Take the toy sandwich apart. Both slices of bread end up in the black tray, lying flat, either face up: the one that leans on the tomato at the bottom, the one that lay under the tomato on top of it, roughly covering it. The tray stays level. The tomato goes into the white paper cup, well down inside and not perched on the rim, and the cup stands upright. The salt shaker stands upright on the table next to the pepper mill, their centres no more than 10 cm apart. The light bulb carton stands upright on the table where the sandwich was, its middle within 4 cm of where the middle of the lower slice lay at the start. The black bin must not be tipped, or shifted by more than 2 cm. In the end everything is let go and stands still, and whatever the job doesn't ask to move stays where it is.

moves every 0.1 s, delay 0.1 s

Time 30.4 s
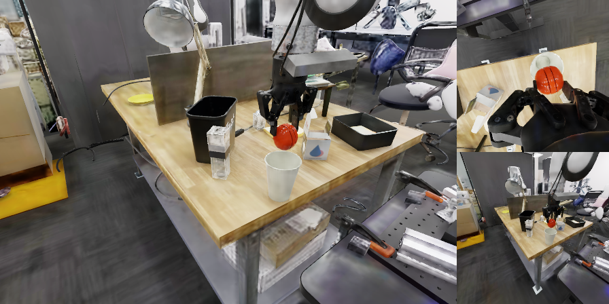C530 R532569386500600500407500464053e610427340

R499501493
R499500492
R500500495
R501500498
hold
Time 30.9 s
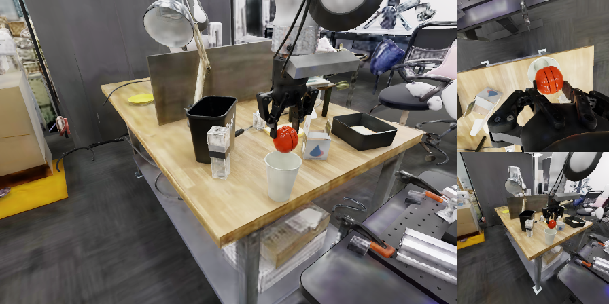C530 R531569383500600500407500464053e611427339

hold
hold
hold
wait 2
R500508499
R501516498
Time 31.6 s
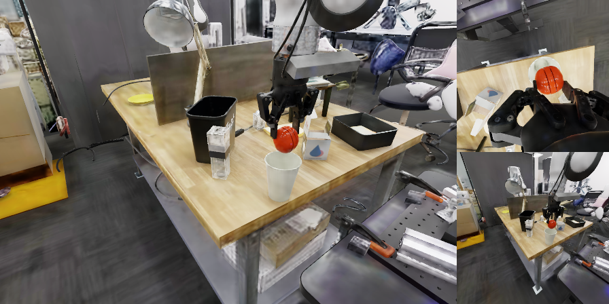C530 R531570383500600500406500465053e610427339

R501522497
R500521498
R499519499
R499517500
R499514500
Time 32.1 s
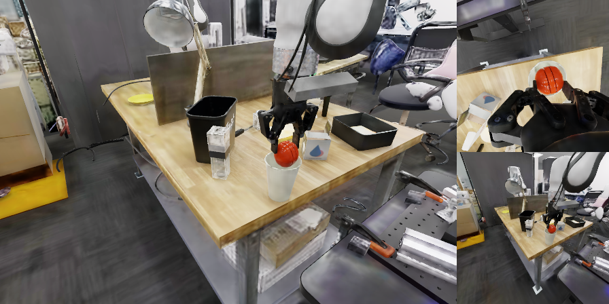C530 R532579382500600500406500465053e602429341

R498507500
R498506499
R499507499
R499509500
R499508500
